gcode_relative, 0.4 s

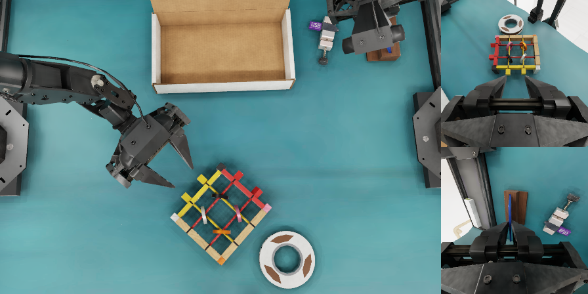R 222 -302 85, 1 -51 -86, 1 86 -51, 3. L -62 78 73, -52 -57 -64, -73 68 -1, 41. Camera -166 4 766, 21 0 -98, -2 -100 0

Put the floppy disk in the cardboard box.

T1 G91 G1 X-0.2 Y13.4 Z23.2 A0.0 B0.0 C0.0 S0.0
T2 G91 G1 X0.0 Y0.0 Z0.0 A0.0 B0.0 C0.0 S41.1
